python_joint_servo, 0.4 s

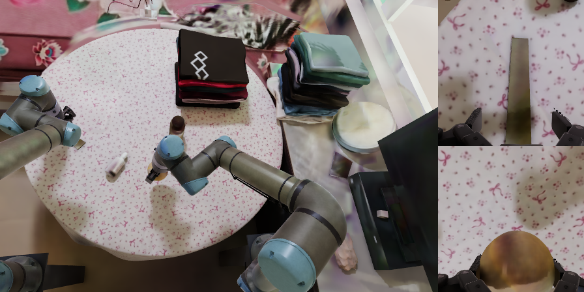R joints 128 -77 113 -136 -88 -15, 348 -8 87, 10 13 -99, -81 59 0, 78. L joints 68 -69 110 -131 -90 108, 555 377 20, 0 0 -100, 77 -64 0, 87. Camera -8 2 1128, 39 -24 -89, -10 -97 21
right.servo_j([2.231, -1.343, 1.978, -2.377, -1.530, -0.267])
right.gripper.move(0.078)
left.servo_j([1.184, -1.198, 1.915, -2.286, -1.574, 1.889])
left.gripper.move(0.087)

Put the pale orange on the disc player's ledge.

right.servo_j([2.017, -1.354, 1.972, -2.369, -1.536, -0.248])
right.gripper.move(0.039)
left.gripper.move(0.088)
